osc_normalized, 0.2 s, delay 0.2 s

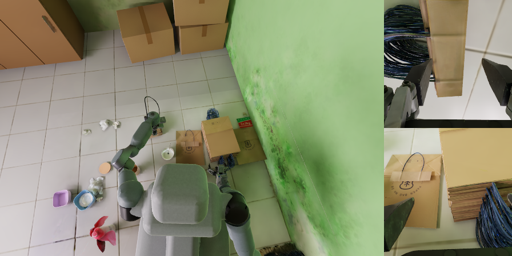R 295 -211 228, 80 11 -59, 14 -99 0, 101. L 559 289 125, 6 17 -98, -93 -35 -12, 57. Camera -11 -21 1550, 40 -1 -92, 3 -100 2

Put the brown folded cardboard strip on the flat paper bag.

[0.000, 0.000, 0.000, 0.000, 0.000, 0.000, -1.00, 0.005, 0.014, -0.050, -0.010, 0.003, 0.001, -0.15]
